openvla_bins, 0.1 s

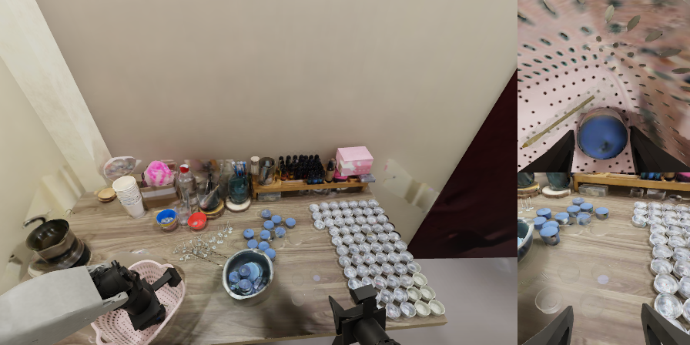R 205 307 629, -24 -28 93, 96 -20 19, 54. L -274 375 682, 16 68 72, 64 48 -60, 45. Base. Camera 748, -2 -76 -64

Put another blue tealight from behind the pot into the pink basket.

128 128 128 128 128 128 158 126 124 126 130 130 126 132 128 128 128
